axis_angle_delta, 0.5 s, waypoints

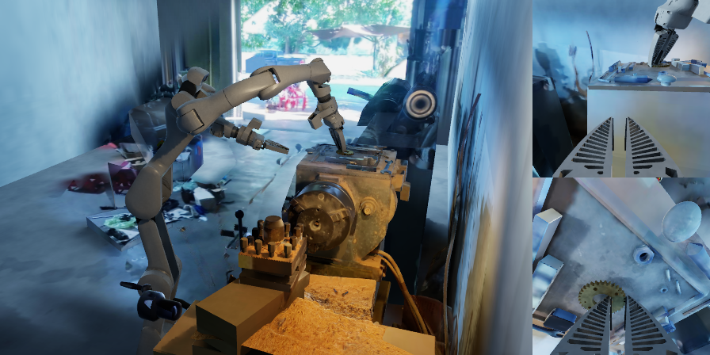R 611 124 325, 35 19 -92, -46 89 1, 22. L 361 254 268, 95 -2 -33, -2 -100 -1, 20. Base. Camera 455 -1864 905, -8 94 -34, 100 9 0

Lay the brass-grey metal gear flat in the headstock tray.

right position: 0.0 0.1 -0.5; gripper: 1.1
left position: 0.0 0.0 0.0; gripper: 2.0
base: 0.0 0.0 0.0
